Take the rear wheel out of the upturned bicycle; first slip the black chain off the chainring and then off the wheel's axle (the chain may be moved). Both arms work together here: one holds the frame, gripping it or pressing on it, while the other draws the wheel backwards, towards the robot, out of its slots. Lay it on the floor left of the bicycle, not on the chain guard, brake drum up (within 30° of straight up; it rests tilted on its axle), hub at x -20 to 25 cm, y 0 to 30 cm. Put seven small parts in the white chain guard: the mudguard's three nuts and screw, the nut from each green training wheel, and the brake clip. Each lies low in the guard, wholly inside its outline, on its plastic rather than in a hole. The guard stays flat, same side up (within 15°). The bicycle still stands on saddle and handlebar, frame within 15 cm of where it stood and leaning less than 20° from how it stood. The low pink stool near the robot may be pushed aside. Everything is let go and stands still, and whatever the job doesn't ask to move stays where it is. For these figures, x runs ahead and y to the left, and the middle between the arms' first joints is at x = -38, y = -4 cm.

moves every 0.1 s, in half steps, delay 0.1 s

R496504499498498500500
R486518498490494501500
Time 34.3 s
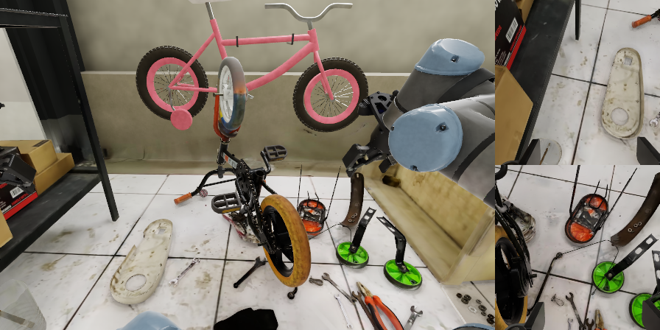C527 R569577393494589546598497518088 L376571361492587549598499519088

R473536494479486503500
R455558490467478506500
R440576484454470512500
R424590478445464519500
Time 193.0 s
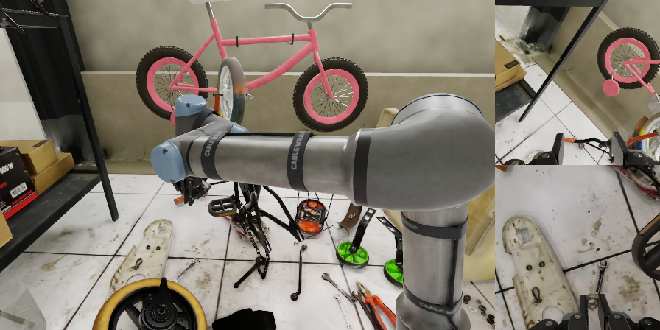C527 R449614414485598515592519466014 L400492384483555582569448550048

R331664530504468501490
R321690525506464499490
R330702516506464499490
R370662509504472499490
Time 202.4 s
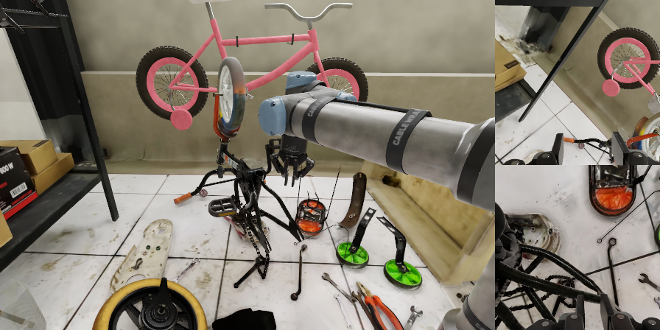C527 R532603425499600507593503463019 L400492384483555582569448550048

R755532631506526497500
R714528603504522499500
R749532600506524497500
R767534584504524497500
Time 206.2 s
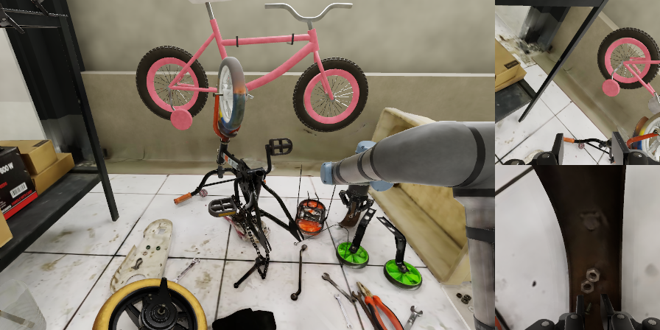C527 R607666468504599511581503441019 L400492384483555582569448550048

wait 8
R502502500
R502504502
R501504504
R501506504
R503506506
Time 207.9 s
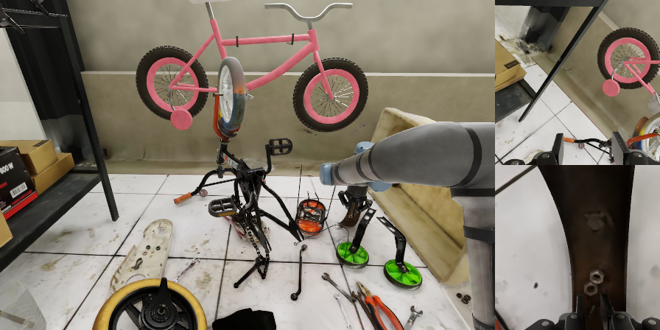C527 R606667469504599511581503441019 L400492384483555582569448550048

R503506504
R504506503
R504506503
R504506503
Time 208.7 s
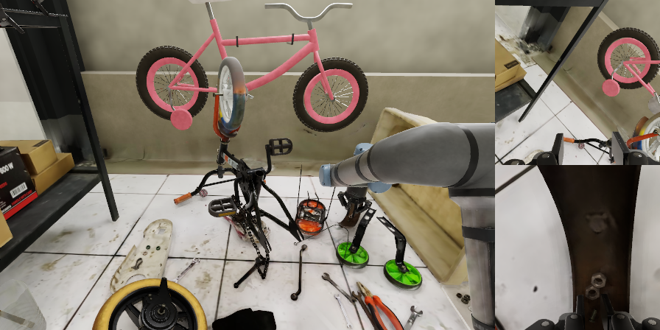C527 R606669470504599511581503441019 L400492384483555582569448550048

R504508501
R504508501
R504508501
R504510501
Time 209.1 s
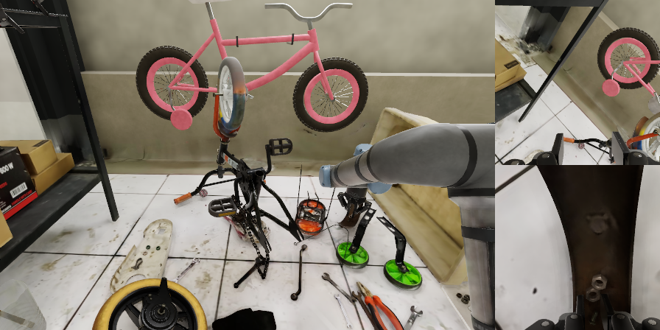C527 R607670470504599511581503441019 L400492384483555582569448550048

R504510501
R502510500
R502510500
R502508500
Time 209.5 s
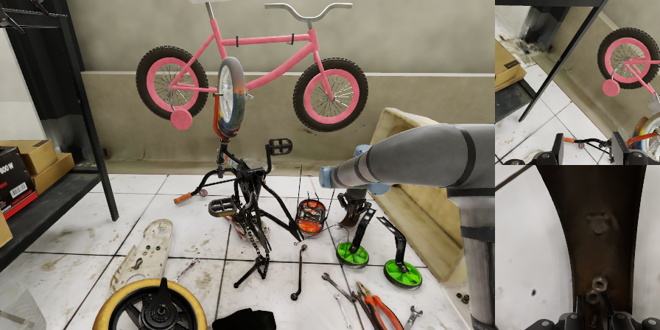C527 R607671470504599511581503441019 L400492384483555582569448550048

R502508500
R504508501
R504510501
R504510501
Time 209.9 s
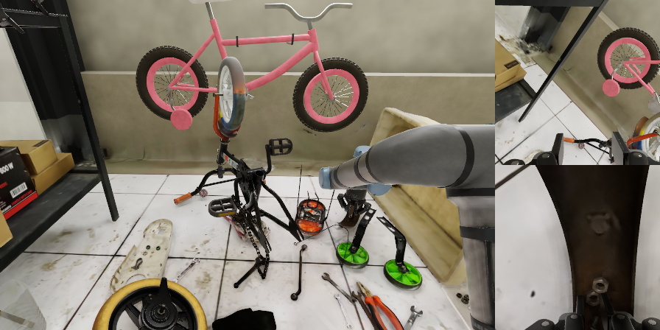C527 R607672470504599511581503441019 L400492384483555582569448550048

R504510501
R504510501
R502510500
R500500500
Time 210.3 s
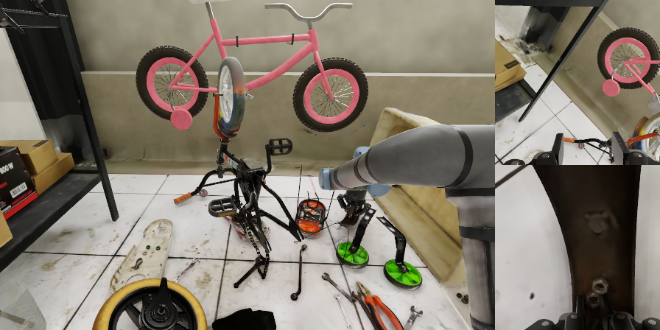C527 R607672470504599511581503441019 L400492384483555582569448550048

R500500500
R500498498
R500496498
hold
R500498498
R500500500
R500500500500500500481
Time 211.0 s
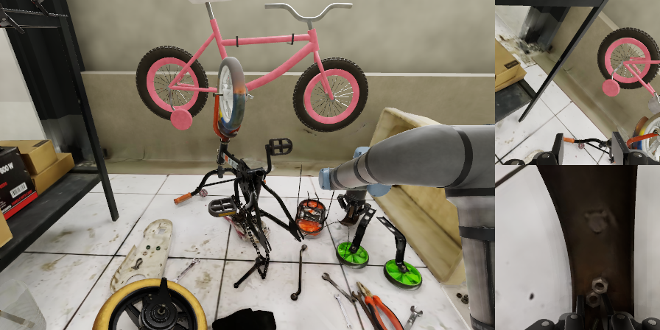C527 R607673470504599511581503441019 L400492384483555582569448550048

R500500500500500500481
R500500500500500500481
hold
R500500500500500500487
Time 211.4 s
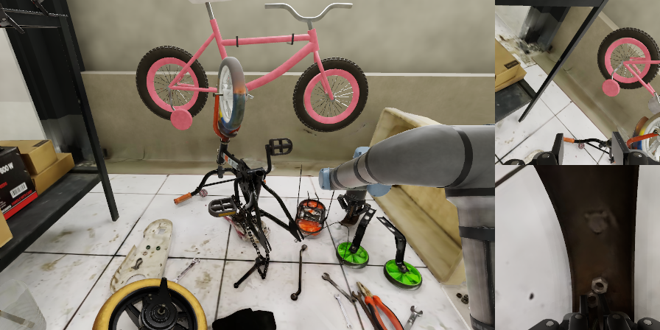C527 R607673470504599511581503441013 L400492384483555582569448550048

R500500500500500500487
R500500500500500500487
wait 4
R500470500
R500438500
R499402492
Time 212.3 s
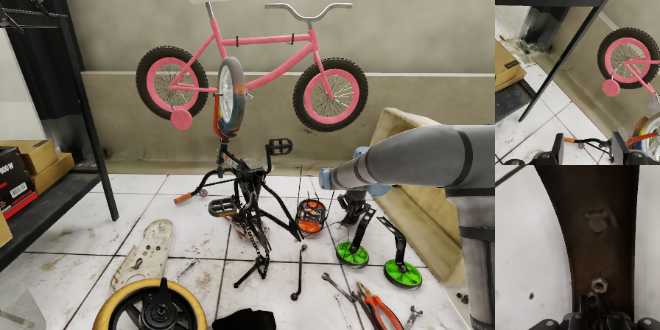C527 R607672470504599511581503441013 L400492384483555582569448550048

R496372485
R489366448
R481366413498500502490
R475372382
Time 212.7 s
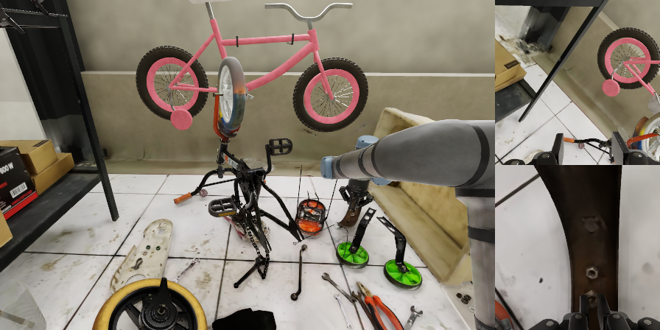C527 R606659468504599511581503441013 L400492384483555582569448550048

R470380359496500501490
R477410386
R473414381496500501490
R474414376
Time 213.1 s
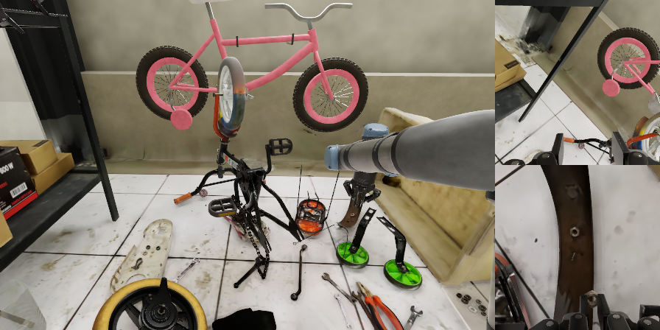C527 R603645453504599509581502441013 L400492384483555582569448550048

R470406363496500503490
R467398350496500503490
R475420384
R483444419
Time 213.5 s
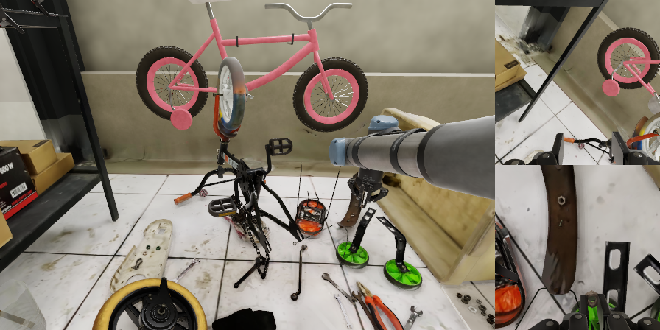C527 R600634438503600507581502441013 L400492384483555582569448550048

R490468452
R495484475
R498492488
R499496494
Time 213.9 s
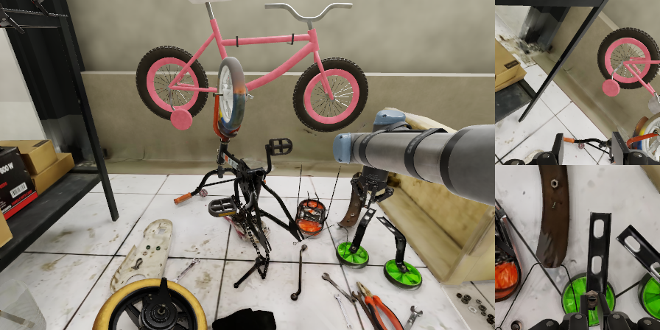C527 R598629430502600507581502441013 L400492384483555582569448550048

hold
hold
hold
R493470461498500500490
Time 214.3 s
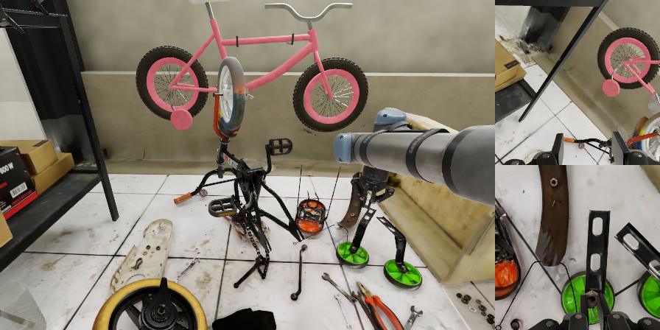C527 R598629430502600507581502441013 L400492384483555582569448550048

R484440423
R479424400496500501490
R478420392
R483440417
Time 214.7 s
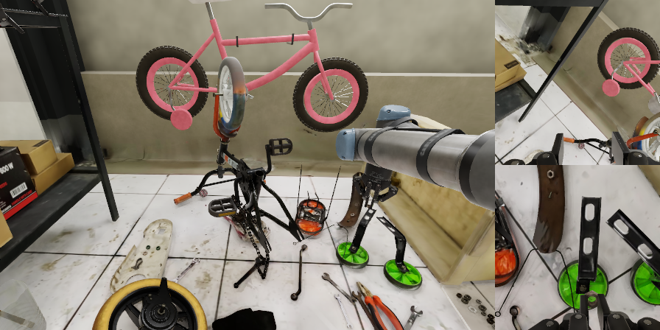C527 R597623423502600506581502441013 L400492384483555582569448550048

R489462444
R494480469
R498490486
R499496494
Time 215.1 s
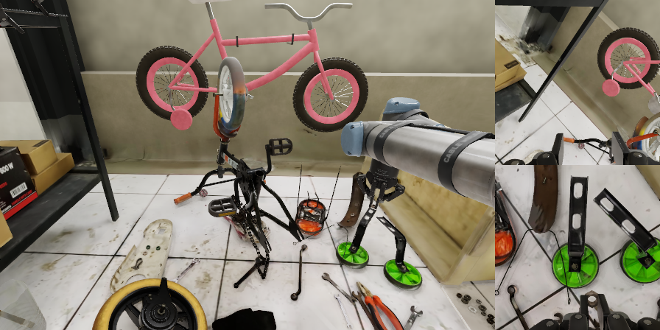C527 R595617414502600505581502441013 L400492384483555582569448550048

hold
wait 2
R490498503498498500490
R456494510500494500490
R407488518502488500490
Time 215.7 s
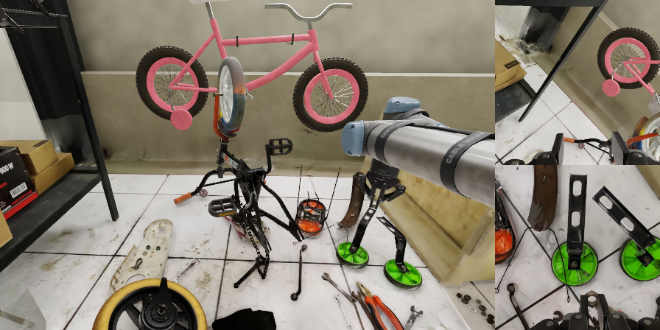C527 R594617414502600505581501441013 L400492384483555582569448550048

R347480524506480501490
R287470520510474501490
R233462509512466504490
R280468503512472504490
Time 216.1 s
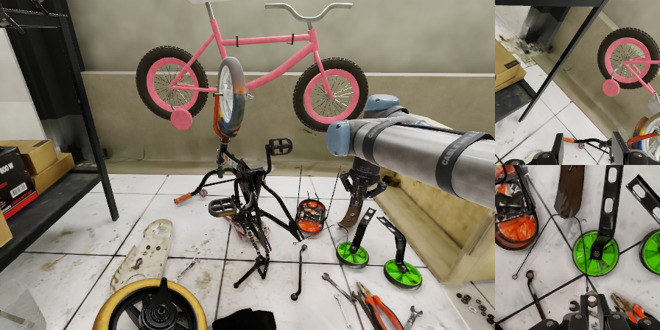C527 R578615416501600506585503447013 L400492384483555582569448550048

R250464481511468506490
R224460455511464508490
R278468456509472505490
R247464430509468507490
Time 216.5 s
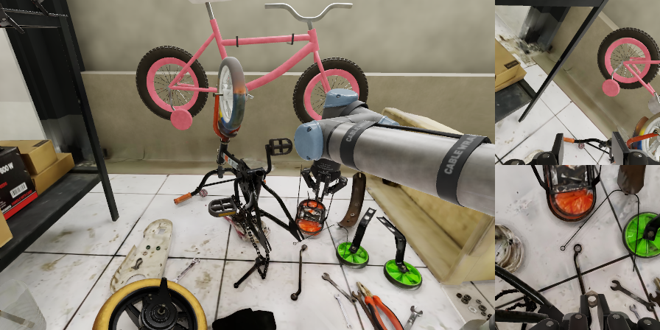C527 R548611415498599511591507459013 L400492384483555582569448550048

R235460400509464509490
R288468413507472509490
R275464387507468511490
R278462365506468513490
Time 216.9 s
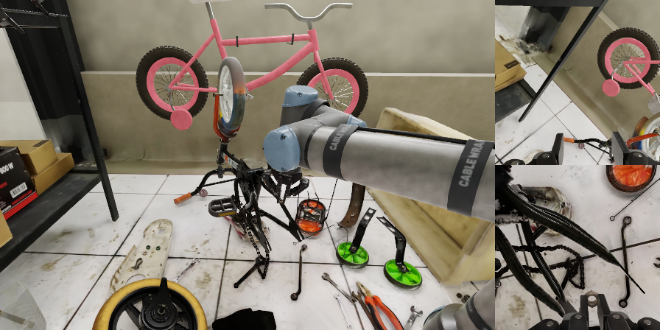C527 R518606405493599514596511472013 L400492384483555582569448550048

R325470390505474511490
R329470374505472511490
R346472370503474510490
R363474375503476508490
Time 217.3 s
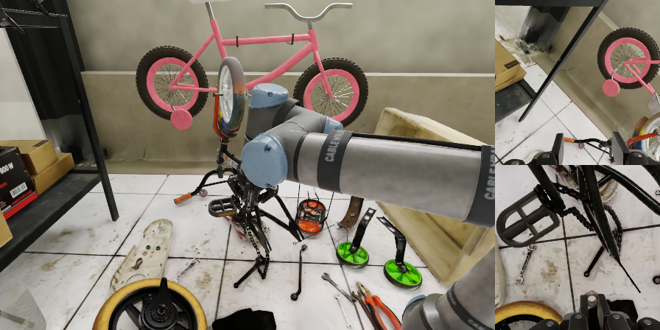C527 R495603391486598514598516484013 L400492384483555582569448550048

R393480395501482508490
R429486428501488504490
R457492458499492504490
R479496479
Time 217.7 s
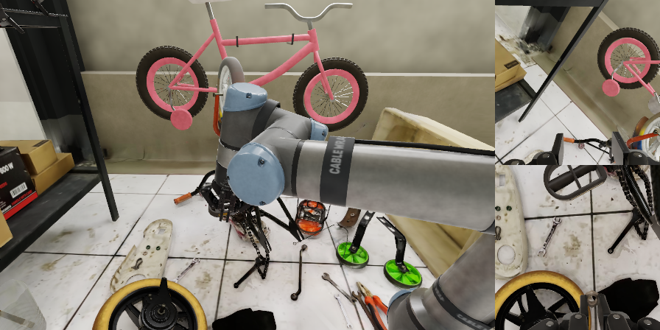C527 R481600378482597514598519493013 L400492384483555582569448550048

R489496490
R495498495
R496498499
hold
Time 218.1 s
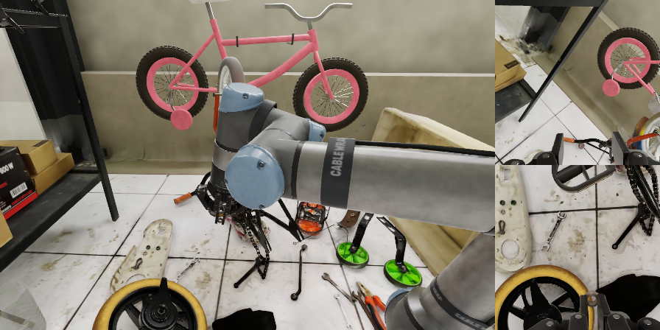C527 R479600376481597513598520494013 L400492384483555582569448550048

hold
R489500505
R467508518
R433522535
R393542558
R356566584
R323594603502498500490
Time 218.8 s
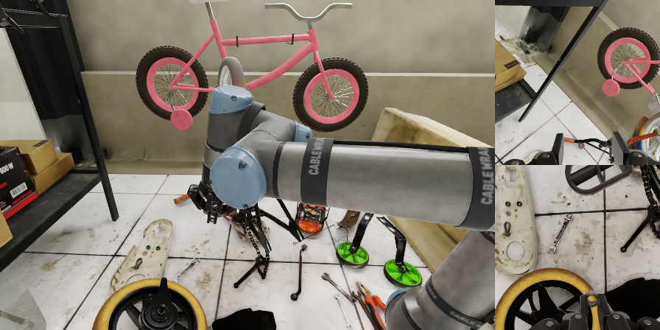C527 R474601378481597513598520494013 L400492384483555582569448550048

R300626621
R342608598
R337634605
R334660609
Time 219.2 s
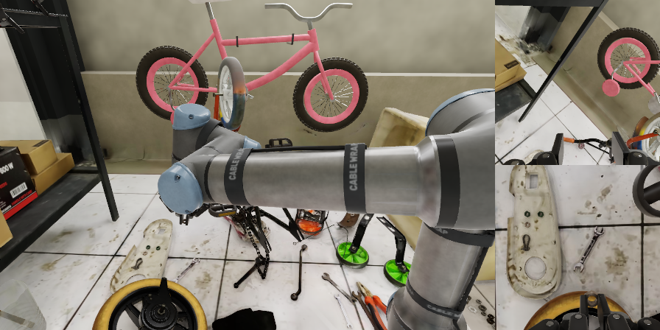C527 R451614392481597514598520495013 L400492384483555582569448550048

R371632588
R366660595500498500490
R370678596
R372698598
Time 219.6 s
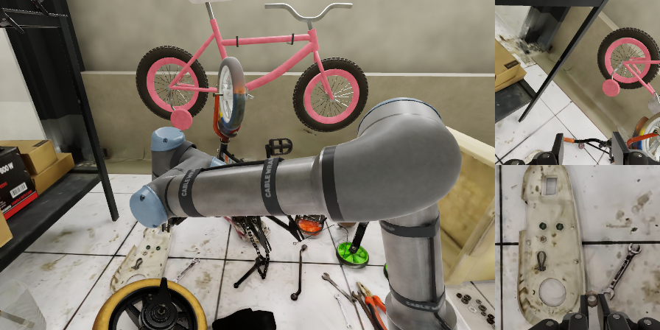C527 R433631403481597514598520496013 L400492384483555582569448550048

R403660576
R418656570502498500490
R436638558
R451612546
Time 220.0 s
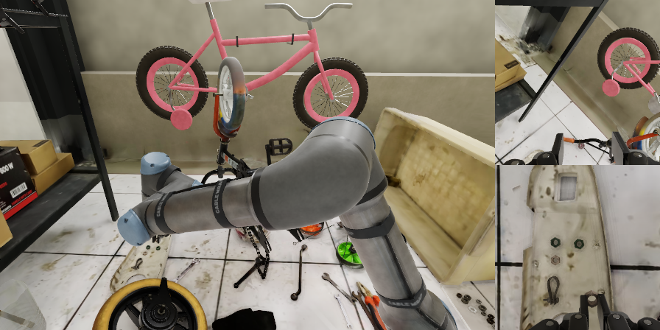C527 R420651413481597514598520496013 L400492384483555582569448550048

R467580532
R481550522
R490528513
R497514508
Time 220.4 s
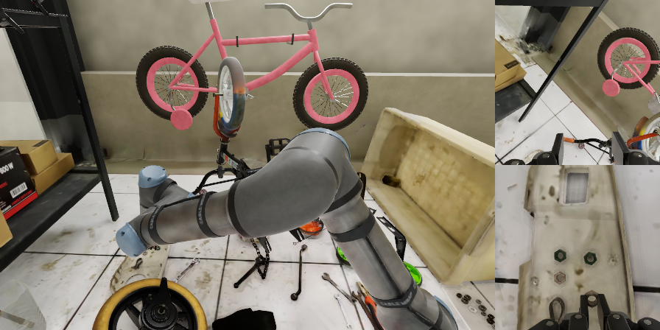C527 R415662417481597514598520497013 L400492384483555582569448550048

R499508506
R501506504
R501504504
R501504504
R501504504
R501504504
R501502504
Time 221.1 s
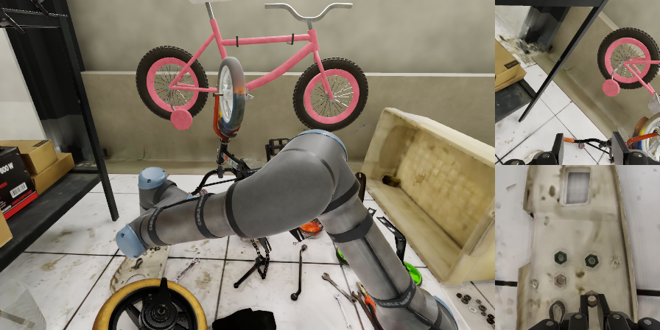C527 R415663417481597514598520497013 L400492384483555582569448550048

hold
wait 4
R498510500
R496520501
R494528503
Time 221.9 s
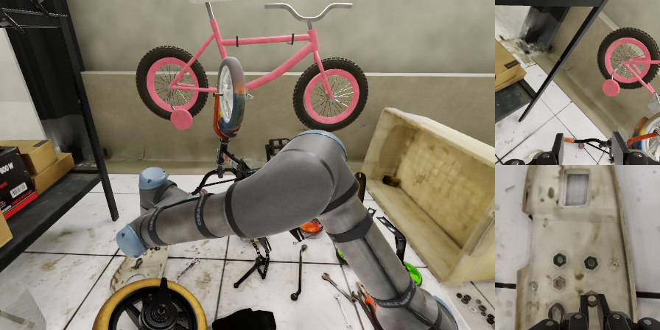C527 R415664418481597514598520497013 L400492384483555582569448550048

R494532503
R494530503
R494528503
R494526503
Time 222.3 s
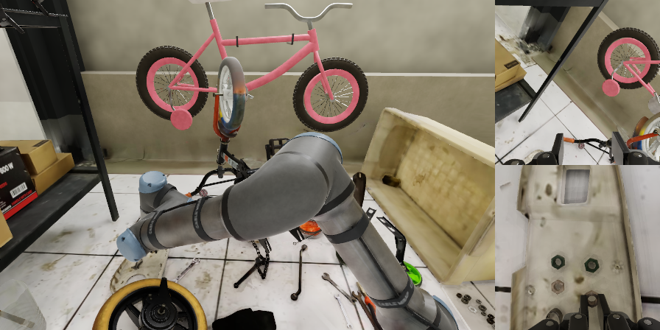C527 R414667418481597514598520497013 L400492384483555582569448550048

R494524503
R496518503
R498512502
R498508502500500500514
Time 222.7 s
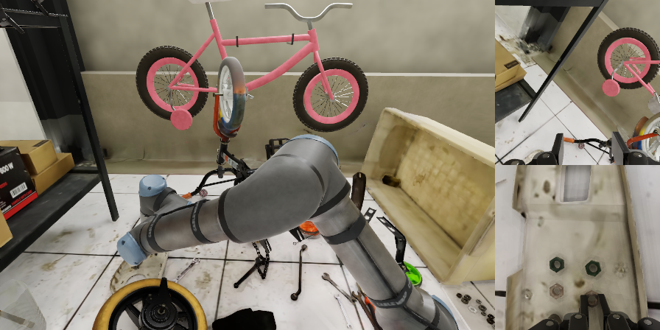C527 R413670419481597514598520497013 L400492384483555582569448550048

R500504502500500500510
R500502500500500500510
R500500500500500500510
hold
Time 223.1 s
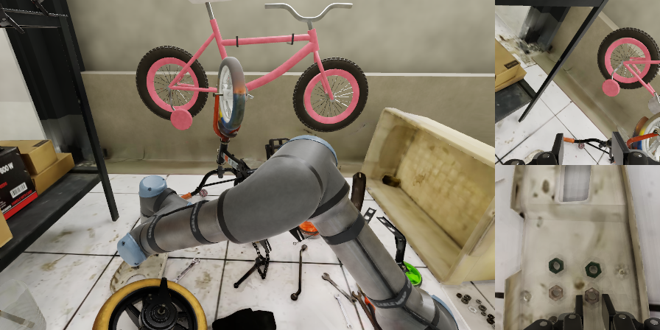C527 R413671419481597514598520497022 L400492384483555582569448550048

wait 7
R502472498
R503442496
R504404497
R505374495
